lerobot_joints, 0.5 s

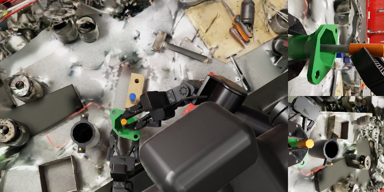R joints 13 -25 31 -138 23 46 57, 253 44 179, 15 75 -64, 98 -20 -1, 18. L joints 30 20 -25 -84 0 -32 -2, 260 51 51, 81 -53 -26, -55 -84 0, 50. Camera 99 71 1203, 19 -11 -98, -49 -87 0
{"right_j1.pos": 13.1, "right_j2.pos": -24.6, "right_j3.pos": 31.4, "right_j4.pos": -138.0, "right_j5.pos": 22.9, "right_j6.pos": 46.0, "right_j7.pos": 57.0, "right_grip.pos": 17, "left_j1.pos": 30.2, "left_j2.pos": 19.5, "left_j3.pos": -24.8, "left_j4.pos": -84.2, "left_j5.pos": -0.5, "left_j6.pos": -32.1, "left_j7.pos": -1.5, "left_grip.pos": 48}

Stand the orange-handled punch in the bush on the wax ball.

{"right_j1.pos": 13.4, "right_j2.pos": -24.6, "right_j3.pos": 30.4, "right_j4.pos": -136.4, "right_j5.pos": 22.2, "right_j6.pos": 44.2, "right_j7.pos": 56.4, "right_grip.pos": 0, "left_j1.pos": 30.4, "left_j2.pos": 19.6, "left_j3.pos": -24.7, "left_j4.pos": -84.4, "left_j5.pos": -0.4, "left_j6.pos": -31.6, "left_j7.pos": -1.5, "left_grip.pos": 7}
